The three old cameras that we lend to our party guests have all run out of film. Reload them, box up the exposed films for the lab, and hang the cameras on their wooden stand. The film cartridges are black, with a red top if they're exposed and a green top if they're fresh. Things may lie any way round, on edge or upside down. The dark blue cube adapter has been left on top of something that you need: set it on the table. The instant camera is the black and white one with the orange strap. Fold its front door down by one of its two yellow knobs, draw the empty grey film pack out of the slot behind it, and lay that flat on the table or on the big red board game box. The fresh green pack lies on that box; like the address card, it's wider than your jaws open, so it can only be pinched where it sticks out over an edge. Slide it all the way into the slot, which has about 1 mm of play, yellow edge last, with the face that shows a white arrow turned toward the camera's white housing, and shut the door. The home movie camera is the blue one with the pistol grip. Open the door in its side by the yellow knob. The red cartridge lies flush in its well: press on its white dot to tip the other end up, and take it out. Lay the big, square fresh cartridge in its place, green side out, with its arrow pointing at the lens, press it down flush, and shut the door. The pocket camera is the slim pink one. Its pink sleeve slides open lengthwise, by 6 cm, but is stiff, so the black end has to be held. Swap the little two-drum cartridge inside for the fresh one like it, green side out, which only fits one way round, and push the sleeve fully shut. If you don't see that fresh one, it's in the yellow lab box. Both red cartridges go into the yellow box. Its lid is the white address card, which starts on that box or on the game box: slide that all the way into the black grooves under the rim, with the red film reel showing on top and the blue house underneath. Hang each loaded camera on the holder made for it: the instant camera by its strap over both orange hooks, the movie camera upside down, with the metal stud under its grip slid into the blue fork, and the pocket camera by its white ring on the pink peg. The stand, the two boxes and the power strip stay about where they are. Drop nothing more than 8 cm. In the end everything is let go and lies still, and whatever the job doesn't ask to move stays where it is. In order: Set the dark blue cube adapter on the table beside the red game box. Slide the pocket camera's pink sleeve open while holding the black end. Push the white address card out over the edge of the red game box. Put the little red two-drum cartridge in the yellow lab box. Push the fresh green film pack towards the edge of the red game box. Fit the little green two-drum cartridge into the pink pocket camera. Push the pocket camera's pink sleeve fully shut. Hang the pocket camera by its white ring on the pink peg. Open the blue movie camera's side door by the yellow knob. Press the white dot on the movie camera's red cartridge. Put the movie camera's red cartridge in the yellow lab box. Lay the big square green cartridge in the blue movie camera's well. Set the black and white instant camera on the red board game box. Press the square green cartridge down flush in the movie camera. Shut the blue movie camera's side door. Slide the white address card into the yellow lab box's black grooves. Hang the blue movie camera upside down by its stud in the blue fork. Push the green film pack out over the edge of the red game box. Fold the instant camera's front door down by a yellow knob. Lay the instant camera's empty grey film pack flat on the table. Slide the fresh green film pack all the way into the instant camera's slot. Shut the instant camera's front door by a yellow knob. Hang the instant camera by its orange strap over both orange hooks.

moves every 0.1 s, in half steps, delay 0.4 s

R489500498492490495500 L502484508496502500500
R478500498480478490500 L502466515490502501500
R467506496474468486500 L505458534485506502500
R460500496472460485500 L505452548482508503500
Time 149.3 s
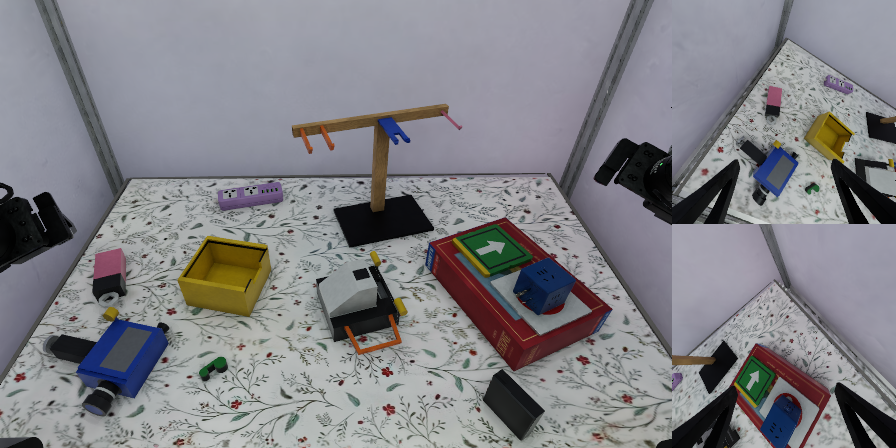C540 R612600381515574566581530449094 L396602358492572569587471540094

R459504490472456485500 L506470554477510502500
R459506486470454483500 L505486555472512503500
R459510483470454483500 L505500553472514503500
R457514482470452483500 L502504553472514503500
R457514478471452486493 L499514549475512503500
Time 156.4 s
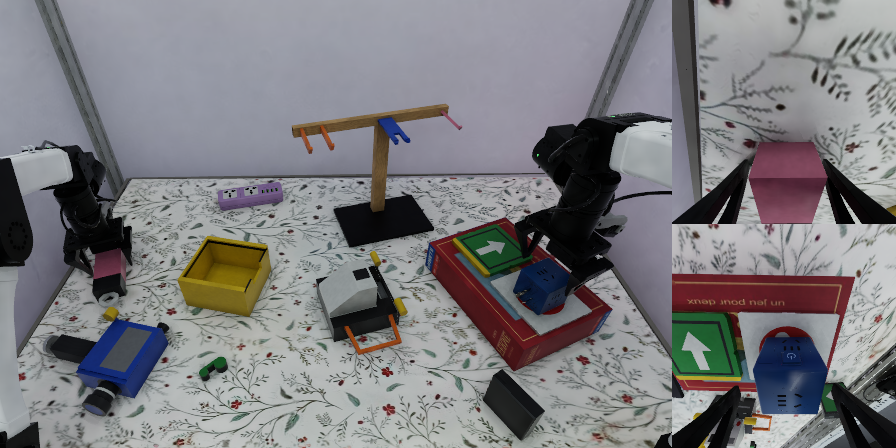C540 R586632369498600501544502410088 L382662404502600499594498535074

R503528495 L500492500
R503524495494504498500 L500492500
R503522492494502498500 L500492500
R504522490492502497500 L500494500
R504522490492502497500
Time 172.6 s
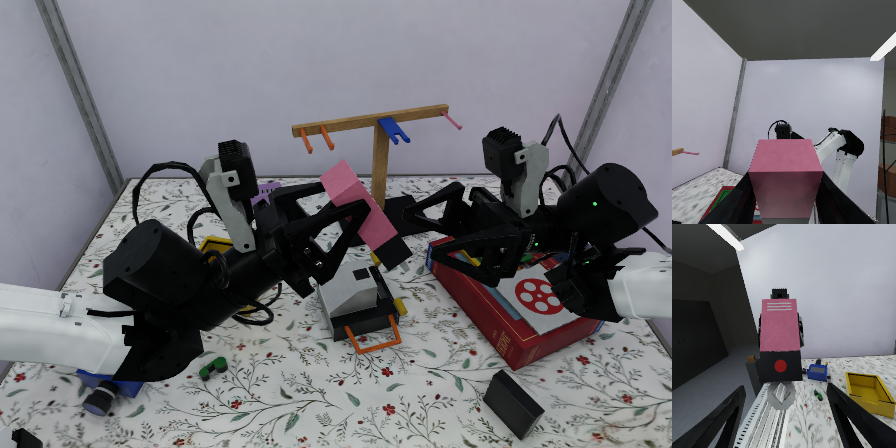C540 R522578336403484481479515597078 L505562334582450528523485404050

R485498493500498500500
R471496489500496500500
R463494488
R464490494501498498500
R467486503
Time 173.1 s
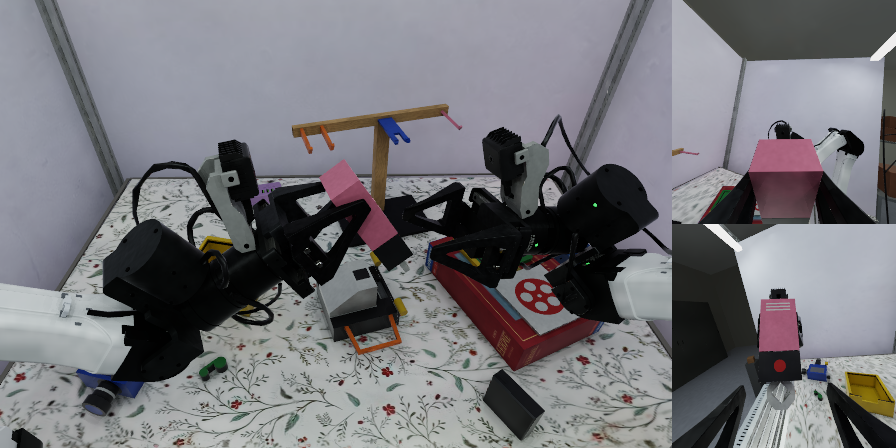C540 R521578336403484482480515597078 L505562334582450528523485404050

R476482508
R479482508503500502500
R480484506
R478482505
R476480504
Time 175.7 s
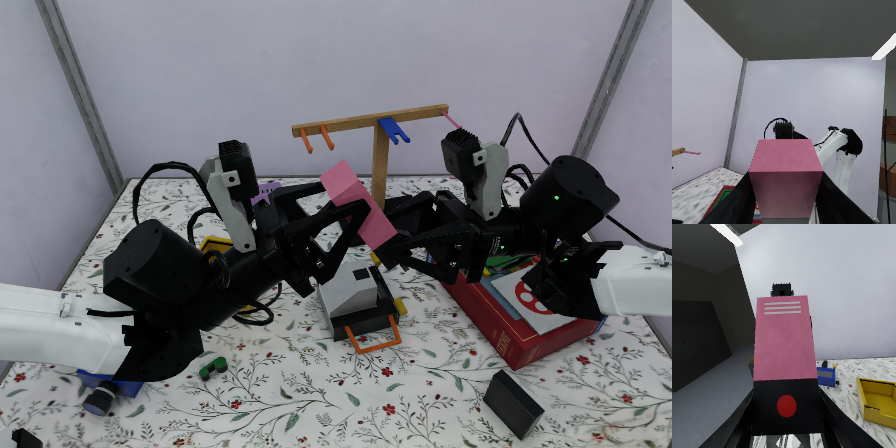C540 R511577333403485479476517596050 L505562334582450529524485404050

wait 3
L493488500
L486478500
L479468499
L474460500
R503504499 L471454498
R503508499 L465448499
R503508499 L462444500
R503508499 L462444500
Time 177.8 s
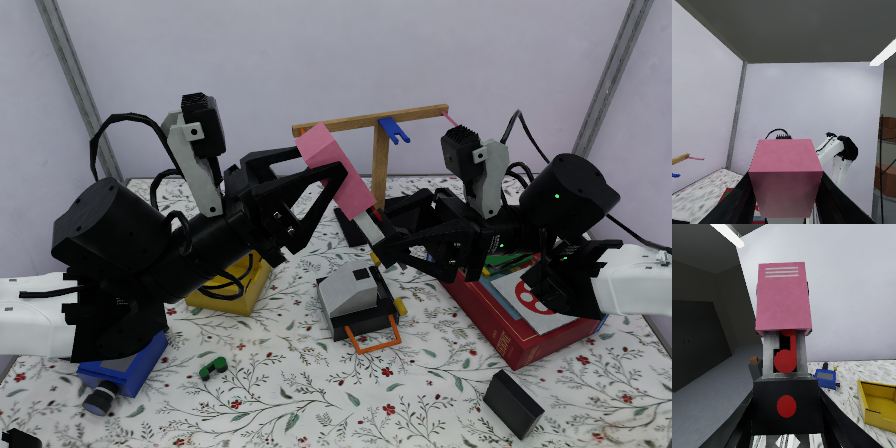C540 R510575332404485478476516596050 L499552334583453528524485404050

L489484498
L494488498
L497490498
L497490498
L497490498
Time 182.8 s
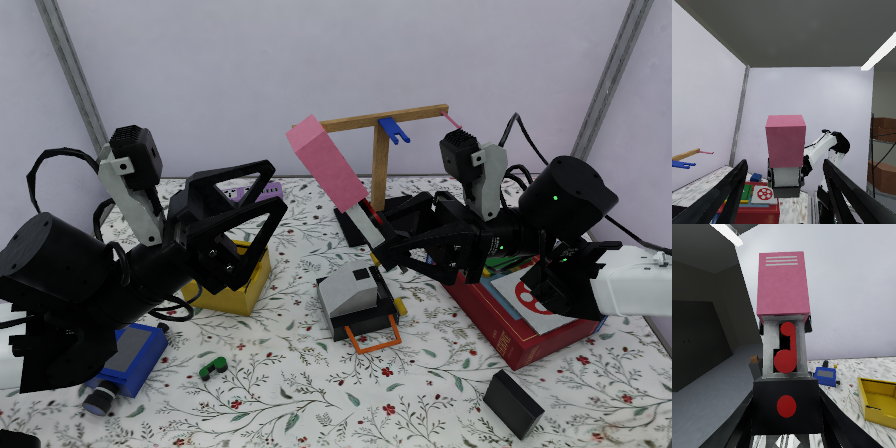C540 R510577333403486478476517596050 L486557331582450528524485404077

R503512518500506493490 L485514509500502514500
R504524535499512487490 L468530520498504529500
R509540553498516480490 L450546527497508543500
R513556565496518476490 L441556529496510552500
R514570568496518473490 L453576522491516558500
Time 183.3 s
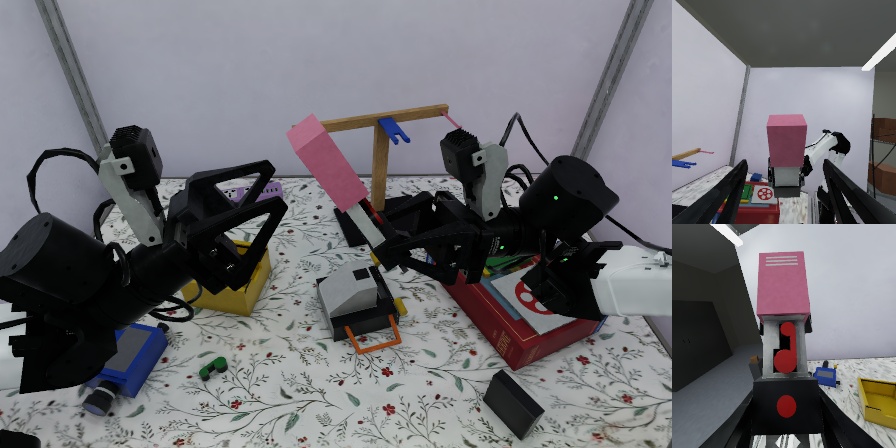C540 R511577333403486478476517596050 L486557331582451528524485404077

R514578563495514471490 L465590518487520565500
R512586560493512470490 L470586514487522565500
R511594557490510467490 L465570506491522563500
R508604550486506465490 L463562495495524561500
R505608544485504464490 L461562487495524561500
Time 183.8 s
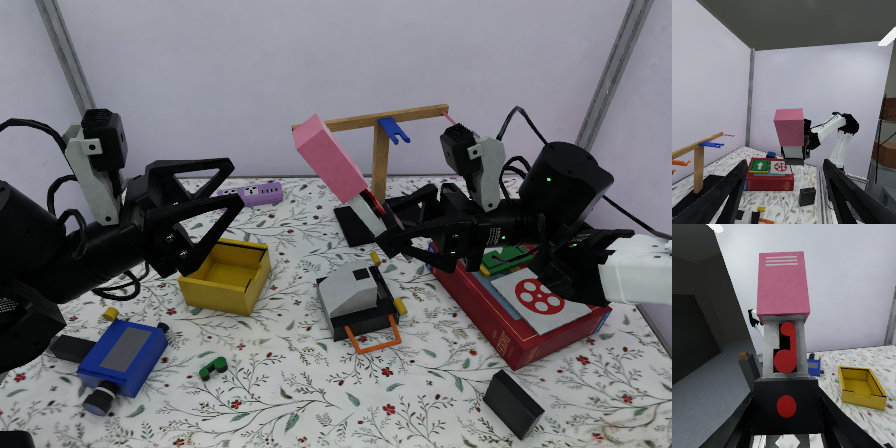C540 R513581342401495488488516598050 L473565339591474531529488405077

R502608534485504464490 L464566482495524561500
R499610528485502464490 L465572480493522560500
R495612516483502463490 L466576479493522560460
R490614508484500462490 L465580480490520560460
R485614493484500462490 L464578475491520558466
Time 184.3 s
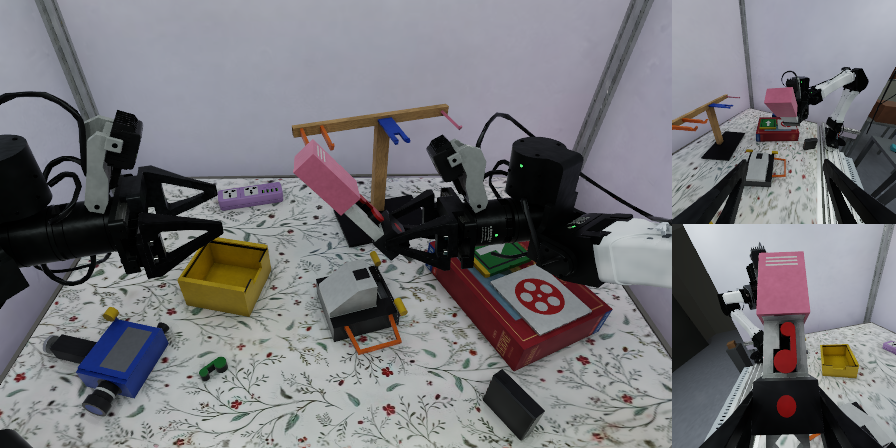C540 R514592351401509495497520598050 L466574343596507527528492404077

R482612484485496460490 L464570470494518558491
R477608469487494461490 L463570469495516556494
R475604465490492460490 L464562470497514557500
R476602459492492460490 L467564470497514557500
R477600457492492460490 L470564469497514557500
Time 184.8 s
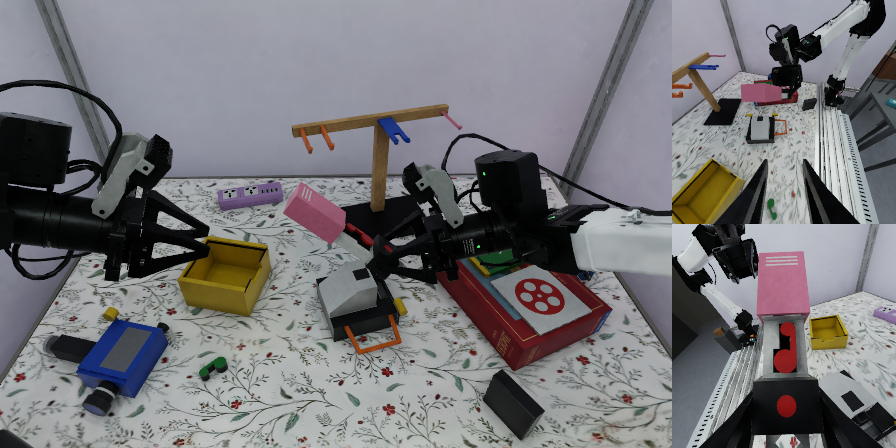C540 R512609355405531499507525597050 L460589342588545516521494402030

R479600451495490459490 L469562471497512557500
R482598450497490460490 L468558475497512557500
R482596446500490460490 L469556478497510557500
R483594444503490462490 L468556480497510557500
R484590443506488464490 L468556480498508556500
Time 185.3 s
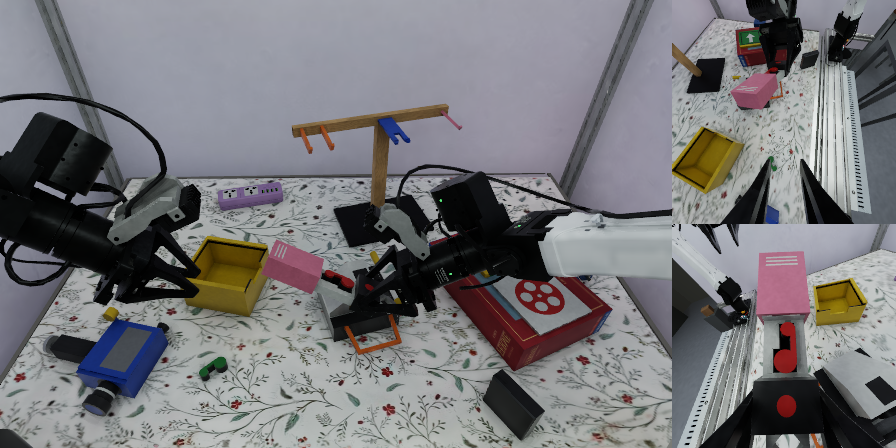C540 R506624349414552496510524596050 L455602337568573509516497401030

R486588444509488463490 L467552481498508556500
R485586445513486465490 L469550482498506556500
R484584447516486467490 L469552482495506556500
R483580452522484473490 L467548484496504554500
R484574459523484479490 L469542485497502550500
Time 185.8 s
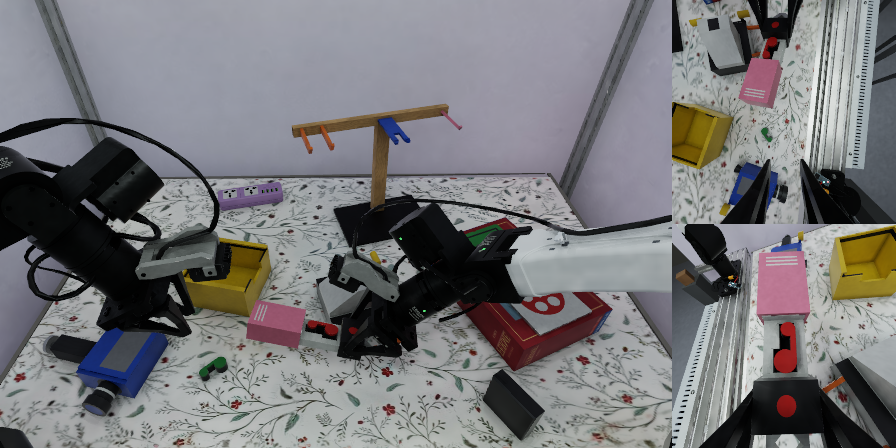C540 R502638340428569495509516598050 L451614332538592503509499400030

R486562470519486486490 L471532489499500539500
R487558483517488492490 L478518491497498527500
R490554489512490496490 L482506495498496515500
R493554489510490499490 L484502495496496510500
R498554485506490499490 L488500493496496507500
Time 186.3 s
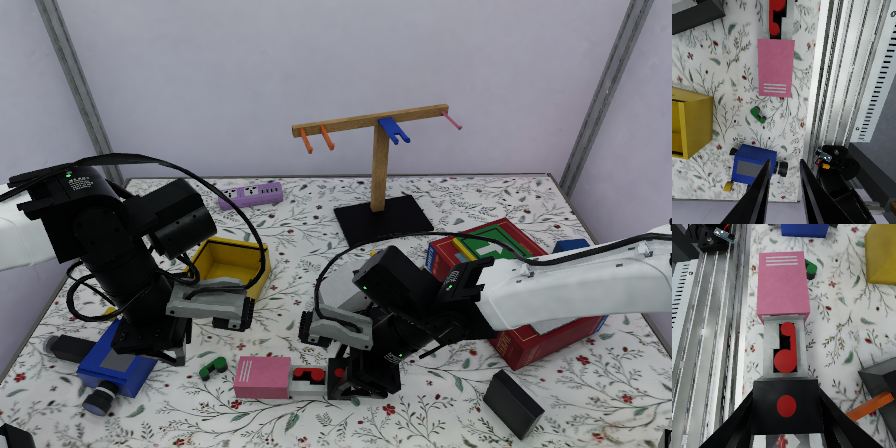C540 R497647331438579499502503600050 L448624329510599500503500400030

R505552482502492497490 L491500492494498506500
R508552479498492496490 L491500492494498506500
R511554479496494495490 L493500493495500504500
R514558478494494494490 L496500495
R515562476493494493490
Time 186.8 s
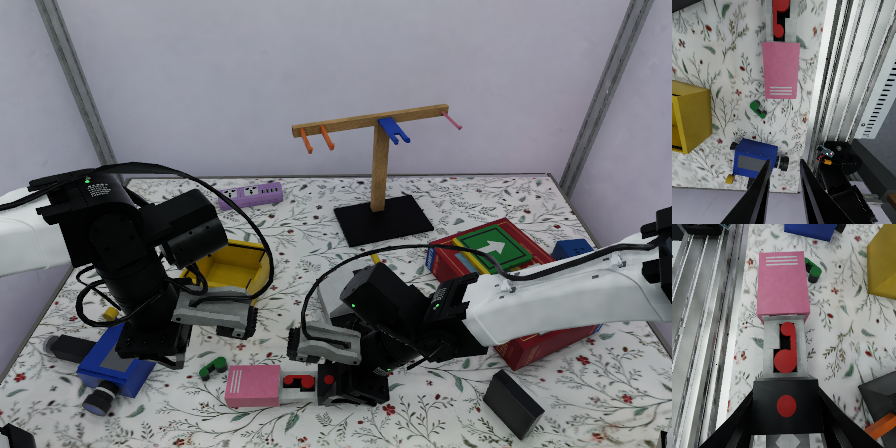C540 R494651332438578506499492600050 L447625329504600502504501400030

R515556476493494493490
R515548476493494493490
R515542476492494495490 L503498502
R515538476493494496490 L503498502
R516540475493494493490 L503498502
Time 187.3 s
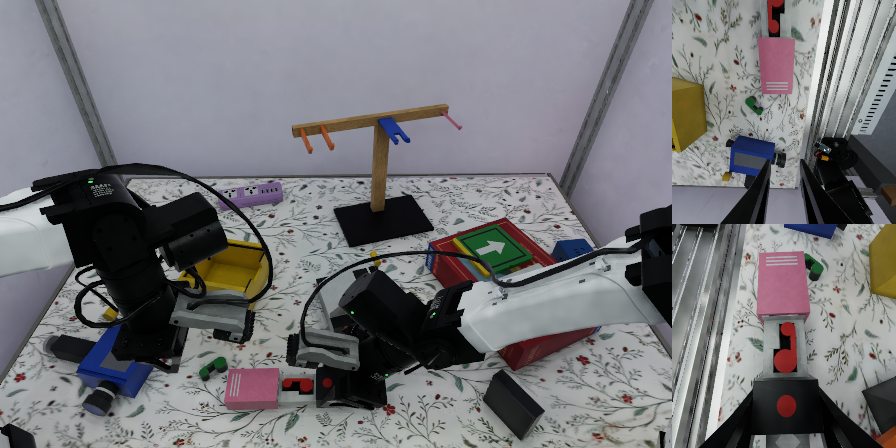C540 R493654332438578507499490600050 L446626328501600499505499400030

R516540475493494493490 L503498502
R515536476493494493490 L503498502
R509524482493494496490 L503498502
R503508488496496500490
R504506490
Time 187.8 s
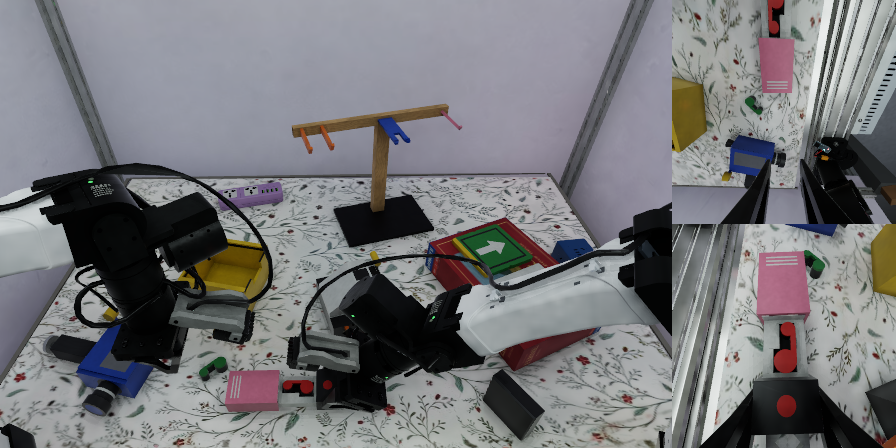C540 R494656332438578507499490600050 L446626328501600499505499400030

R503506492
R503504495
R503504495
R504504498
R504502498
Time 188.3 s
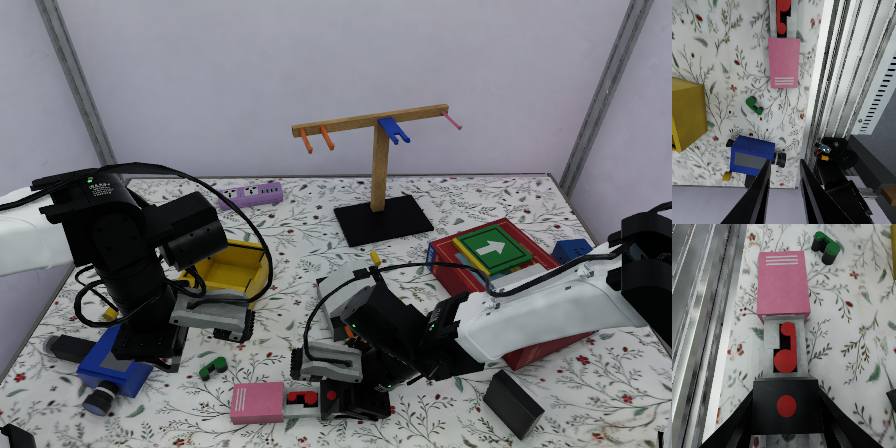C540 R495659330439579504497492600050 L446626328501600500505500400030

R504502498
R503502499
R503502499
R503504499
R503502499
R503502499
R503502499
R503502499
R503500499
R502496501
R502496501
R502496501
R502496501
R502496501
R502496501498500499521
R502496501498500499521
R499494502500500500518
R489486507503500507500
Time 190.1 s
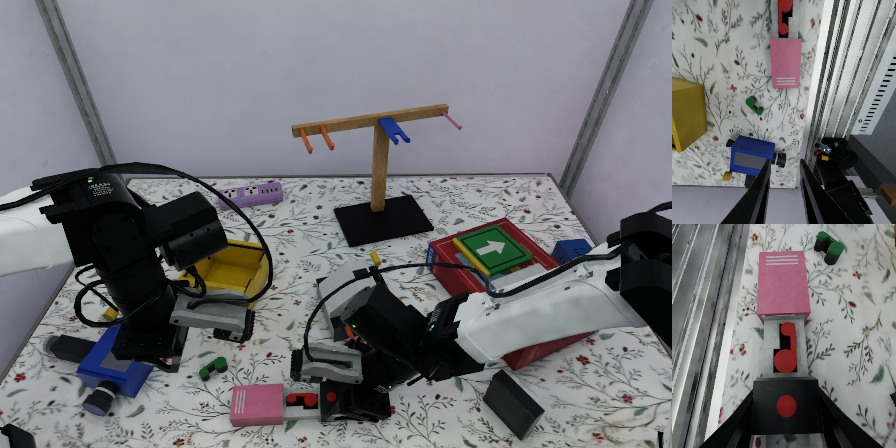C540 R495659330439579503496493600050 L446626328501600500505500400030

R484482511505500508500
R484482511506500509500
R484484511505500508500
R487486509505500508500
R500468507503500507500
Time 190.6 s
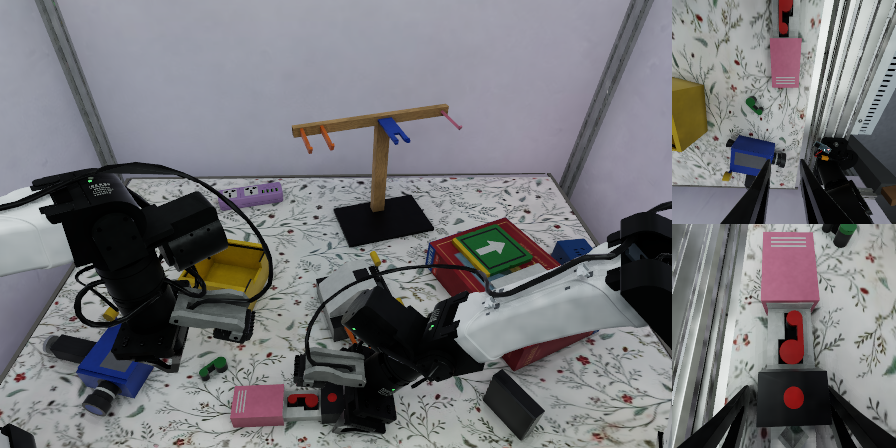C540 R497661328443582501495496600069 L446626328501600500505500400030

R516450505503500507500
R528432504
R542420505502500501500
R553436517502502494500
R562458525501504487500
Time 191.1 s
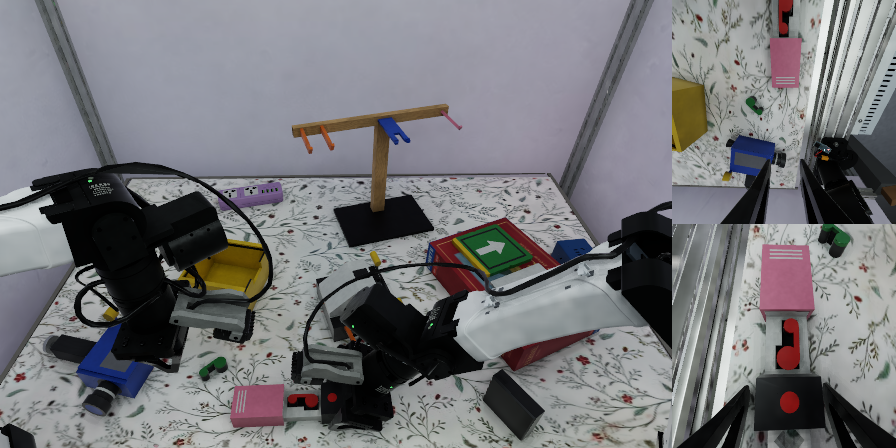C540 R496658329440580502495494600069 L446626328501600500505500400030

R564474538505504482500
R564478545507504481500
R565480551511502479500
R567480555514502478500
R571484557515502476500 L514492504
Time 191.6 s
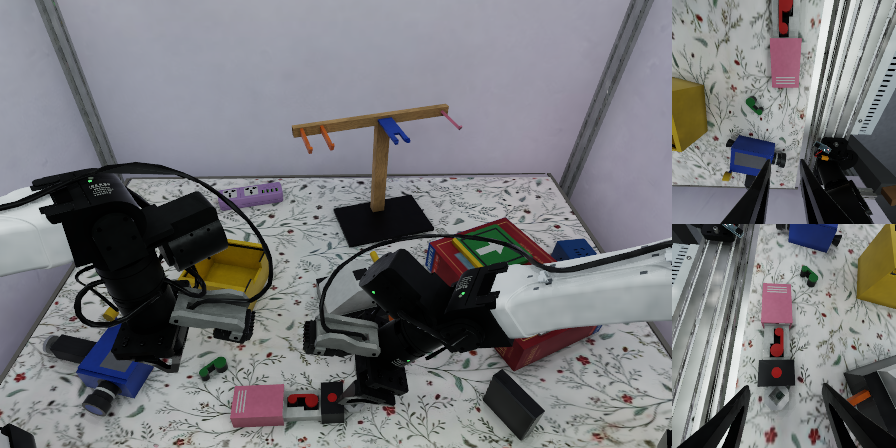C540 R500644332437578505496490599069 L446626328501600500505500400030

R574486559516504475500 L529484507
R577488558514504474500 L548490509
R578488556514504474500 L557502508
R581490556514502471500 L556518502
R583490555514502471500 L559524504
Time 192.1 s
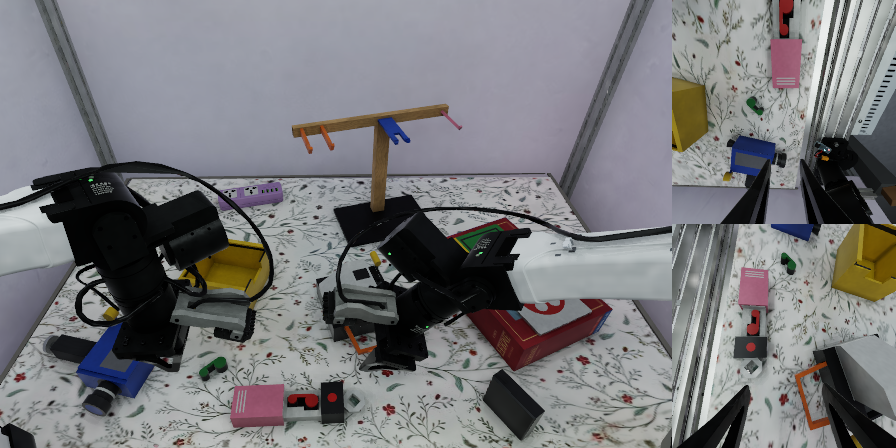C540 R508639342443581511495483599069 L447625329502600500504500400030

R587490553512500470500 L562528504
R589492550512500470500 L568528505
R593494544511500467500 L569532503502496497500
R594496543510500466500 L569536503502494497500
R596494539507500467500 L568540501502494497500
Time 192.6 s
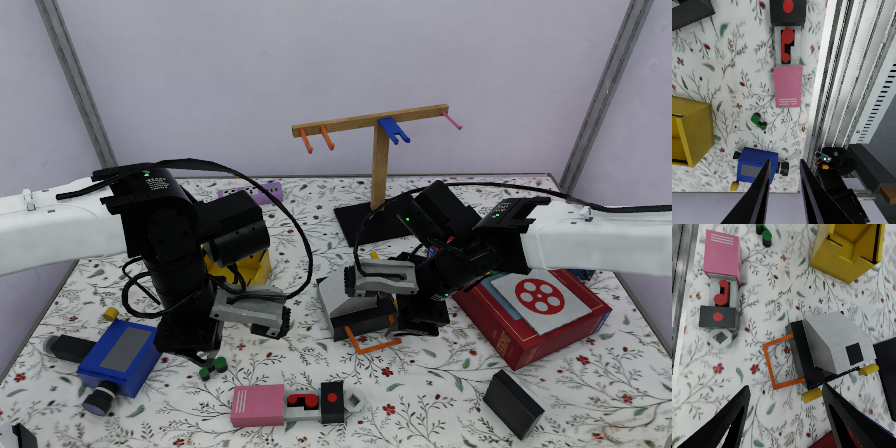C540 R518635354452586519494475597069 L457627330500600498503498400030

R597494538505500465500 L567544500502496497500
R599498534504498464500 L563546497503496495500
R602500529502498463500 L560546495503496495500
R603504525500498462500 L555554495503496495500
R605508521497498463500 L551562494503496495500
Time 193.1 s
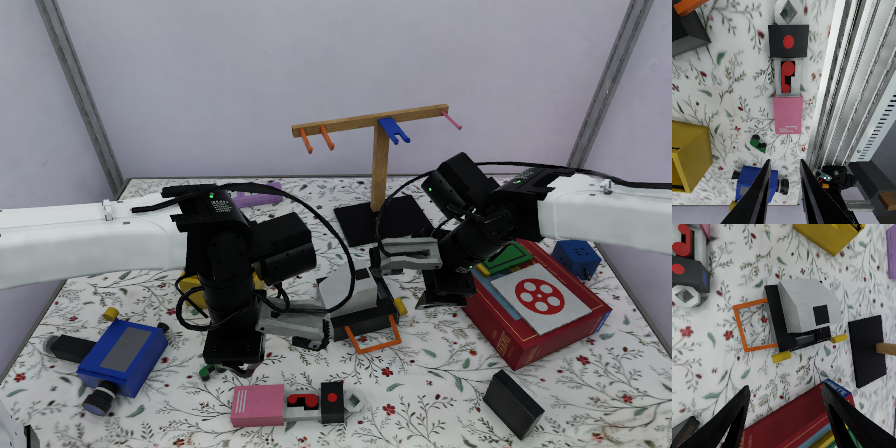C540 R532631365464589527490468594069 L470635330498600498503498400030

R604508519496496462500 L537546497503496495500
R605510517493496462500 L521528497502496497500
R607510514491496461500 L505514496
R608514509489496462500 L498510496
R609516503487496461500 L494510494
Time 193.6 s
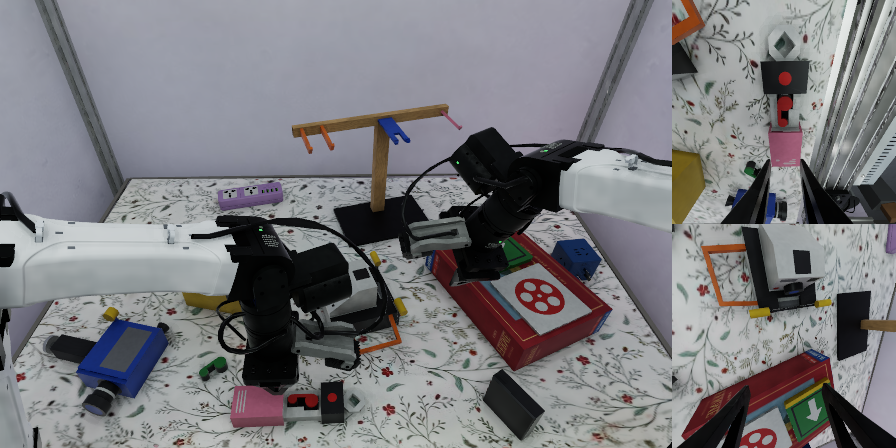C540 R547628373476592531484465592069 L480645329500600499503499400030

R607516499484494462500 L494510494
R606514496483494463490 L494510494
R606514494481494462490 L493508493
R607514488480494464493 L495506497
R607514485479494463500 L497502498
